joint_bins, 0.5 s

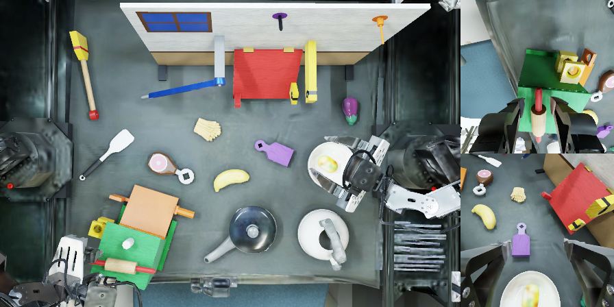R joints 32 -37 63 -62 54 90, 14 -207 166, 42 68 -60, 89 -42 14, 64. L joints -52 -15 33 11 61 -47, -214 259 160, -4 -26 -96, 99 -17 0, 36. Camera 1 2 868, 2 -2 -100, 1 -100 2

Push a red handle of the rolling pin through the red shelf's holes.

128 128 128 128 128 128 255 128 128 128 128 127 128 0
